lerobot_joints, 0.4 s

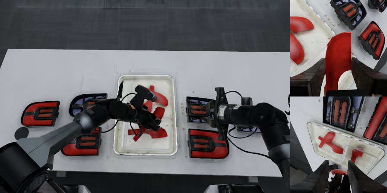R joints -2 65 -46 34 55 64, 254 -196 200, 37 43 -82, -90 -6 -44, 31. L joints -37 93 -58 -42 34 29, 257 -21 139, 14 -59 -80, -68 -64 35, 44. Camera 1 -2 856, 43 1 -90, 0 -100 -2
{"right_j1.pos": -2.4, "right_j2.pos": 64.8, "right_j3.pos": -45.7, "right_j4.pos": 33.5, "right_j5.pos": 54.7, "right_j6.pos": 64.3, "right_grip.pos": 32, "left_j1.pos": -37.2, "left_j2.pos": 92.7, "left_j3.pos": -58.0, "left_j4.pos": -42.3, "left_j5.pos": 33.6, "left_j6.pos": 28.6, "left_grip.pos": 44}

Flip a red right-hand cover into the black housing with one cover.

{"right_j1.pos": -1.6, "right_j2.pos": 60.9, "right_j3.pos": -41.1, "right_j4.pos": 49.6, "right_j5.pos": 56.7, "right_j6.pos": 51.1, "right_grip.pos": 32, "left_j1.pos": -34.8, "left_j2.pos": 90.2, "left_j3.pos": -54.4, "left_j4.pos": -54.1, "left_j5.pos": 33.2, "left_j6.pos": 27.9, "left_grip.pos": 30}
